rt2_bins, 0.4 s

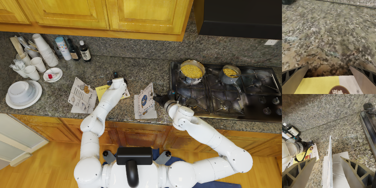R 473 -135 248, 78 31 -54, 5 -90 -44, 44. L 739 181 14, 67 19 -72, 26 -96 -1, 78. Camera -90 -17 1146, 53 -1 -85, 1 -100 1

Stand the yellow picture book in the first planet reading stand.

0 128 128 128 128 128 128 110 103 104 128 127 128 121 0
